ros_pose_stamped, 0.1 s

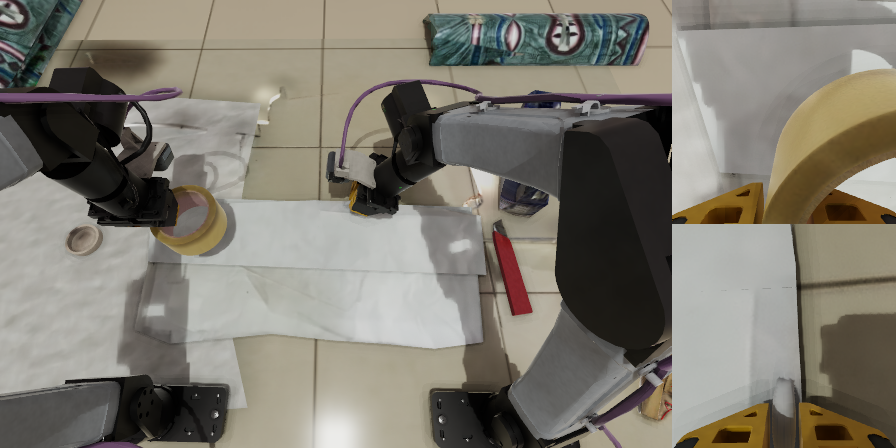R 346 -39 24, -1 55 -83, 100 -4 -4, 9. L 275 272 91, 8 3 -100, 3 -100 -2, 14. Camera 72 -13 546, 40 1 -92, 2 -100 -1
right_pose: {position: {x: 0.3455, y: -0.0387, z: 0.0245}, orientation: {x: -0.696, y: -0.658, z: -0.196, w: 0.212}}
right_gripper: {position: 0.0087}
left_pose: {position: {x: 0.2746, y: 0.2724, z: 0.0914}, orientation: {x: -0.999, y: -0.016, z: -0.040, w: 0.012}}
left_gripper: {position: 0.0141}

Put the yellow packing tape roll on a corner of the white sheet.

right_gripper: {position: 0.0000}
left_pose: {position: {x: 0.2018, y: 0.2947, z: 0.0970}, orientation: {x: -0.998, y: 0.002, z: -0.063, w: 0.004}}
left_gripper: {position: 0.0000}
